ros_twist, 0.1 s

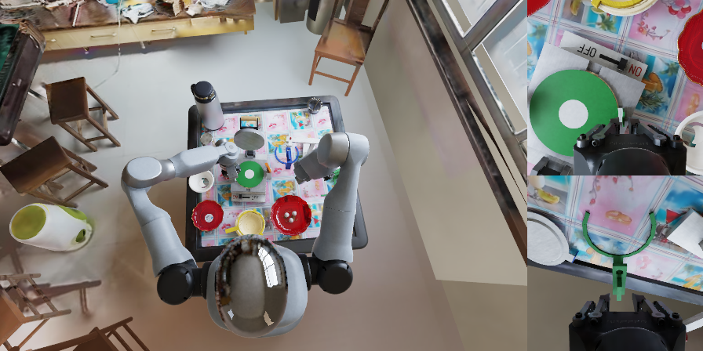R 449 -400 154, 22 -59 -77, 94 35 0, 34. L 475 98 108, 0 -1 -100, -27 96 0, 15. Camera 19 -27 1361, 34 -2 -94, -8 -100 0

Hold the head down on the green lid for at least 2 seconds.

right_twist: {linear: {x: 0.000, y: 0.000, z: 0.000}, angular: {x: 0.00, y: 0.00, z: 0.00}}
right_gripper: {position: 0.035}
left_twist: {linear: {x: 0.003, y: 0.002, z: 0.015}, angular: {x: 0.00, y: 0.00, z: 0.00}}
left_gripper: {position: 0.019}
